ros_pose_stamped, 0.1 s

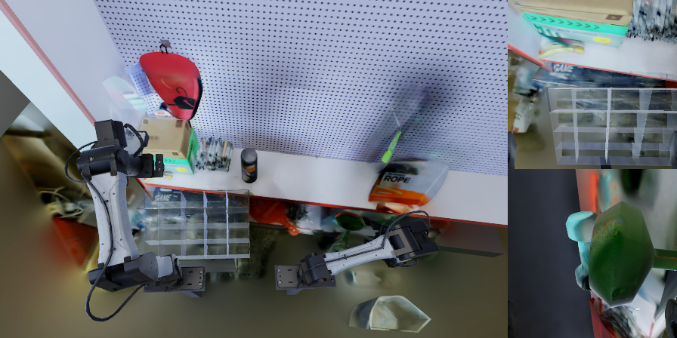R 209 -584 174, 82 5 -58, -58 15 -80, 97. L 272 280 651, 49 2 -87, 2 -100 -1, 98. Camera -155 -42 1314, 53 -1 -85, -2 -100 0
right_pose: {position: {x: 0.2093, y: -0.5836, z: 0.1739}, orientation: {x: -0.587, y: 0.666, z: -0.283, w: 0.363}}
right_gripper: {position: 0.0969}
left_pose: {position: {x: 0.2723, y: 0.2798, z: 0.6513}, orientation: {x: -0.968, y: -0.008, z: -0.252, w: 0.007}}
left_gripper: {position: 0.0982}

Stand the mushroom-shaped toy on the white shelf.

right_pose: {position: {x: 0.2174, y: -0.5691, z: 0.1479}, orientation: {x: -0.600, y: 0.681, z: -0.195, w: 0.372}}
right_gripper: {position: 0.0980}
left_pose: {position: {x: 0.2722, y: 0.2798, z: 0.6513}, orientation: {x: -0.968, y: -0.008, z: -0.252, w: 0.007}}
